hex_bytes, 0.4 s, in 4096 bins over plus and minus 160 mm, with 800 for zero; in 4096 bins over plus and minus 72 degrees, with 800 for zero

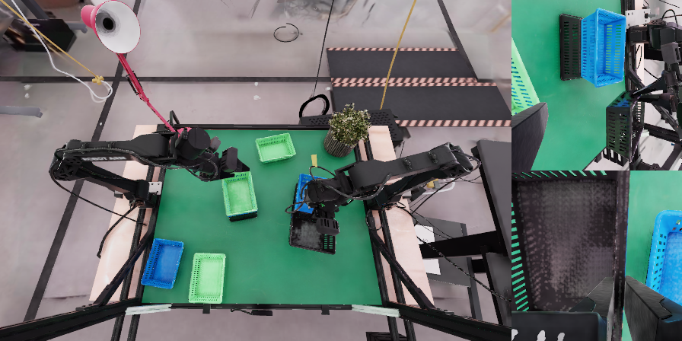R 183 741 162, -29 93 -22, 9 26 96, 6. L -61 637 270, 79 61 1, 61 -78 -11, 78. Camera 922, -1 92 40, 100 1 0

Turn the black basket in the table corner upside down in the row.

B87A5C6D388599BBD8FFF7F88158617BF8187A8002
